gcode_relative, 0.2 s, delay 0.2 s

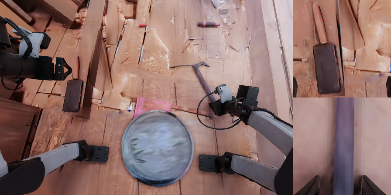R 288 -303 14, 44 22 -87, 42 -91 -1, 46. L 275 354 311, 46 0 -89, -2 -100 0, 98. Camera 52 8 714, 33 6 -94, 8 -100 -3

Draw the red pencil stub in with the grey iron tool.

T1 G91 G1 X0.2 Y0.5 Z0.4 A0.3 B0.2 C0.2 S39.3
